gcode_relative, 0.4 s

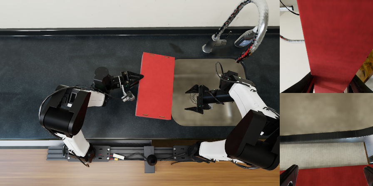R 251 -224 74, 7 70 -71, -100 10 0, 80. L 351 4 103, 24 -96 -12, 6 13 -99, 40. Camera 90 1 780, 26 1 -96, 0 -100 -1

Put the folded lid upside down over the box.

T1 G91 G1 X0.0 Y0.0 Z0.0 A0.0 B0.0 C0.0 S80.3
T2 G91 G1 X0.6 Y0.0 Z-0.5 A0.2 B0.4 C0.1 S34.9
